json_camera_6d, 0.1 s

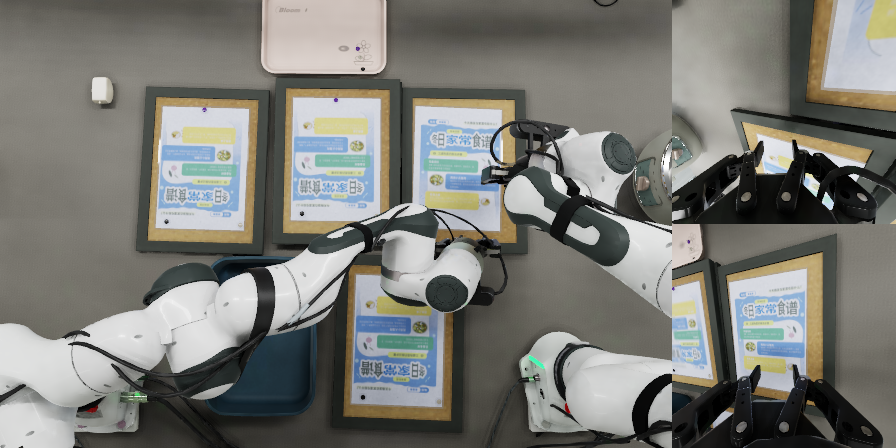R 355 -95 1174, -27 5 96, 96 9 26, 55. L 315 37 1215, 37 -23 90, -93 -1 37, 50. Camera 1267, 0 -9 -100
{"right": {"position": [0.355, -0.095, 1.174], "rotation": [0.070, -0.995, 0.067, 0.961, 0.085, 0.265], "gripper": 0.055}, "left": {"position": [0.315, 0.037, 1.215], "rotation": [0.078, 0.973, 0.216, -0.927, -0.009, 0.375], "gripper": 0.050}}

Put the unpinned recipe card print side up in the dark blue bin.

{"right": {"position": [0.376, -0.087, 1.205], "rotation": [0.094, -0.994, 0.048, 0.986, 0.099, 0.135], "gripper": 0.055}, "left": {"position": [0.321, 0.042, 1.203], "rotation": [0.037, 0.993, 0.109, -0.897, -0.015, 0.442], "gripper": 0.050}}
